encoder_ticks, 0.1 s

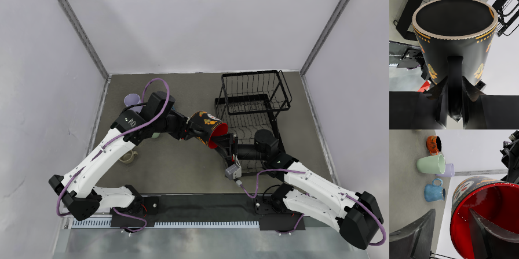R joints 41 50 27 9 -41 -89, 187 -33 228, 12 98 -17, 22 14 97, 43. L joints -43 72 83 -57 11 -98, 202 29 313, 37 -61 -70, 63 -39 67, 13. Camera -154 20 962, 48 3 -88, 0 -100 -3
2513,2617,2359,2151,1579,1039,43,1559,2867,2994,1404,2168,934,13

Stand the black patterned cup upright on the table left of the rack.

2513,2617,2359,2151,1579,1039,0,1559,2867,2994,1404,2168,934,0
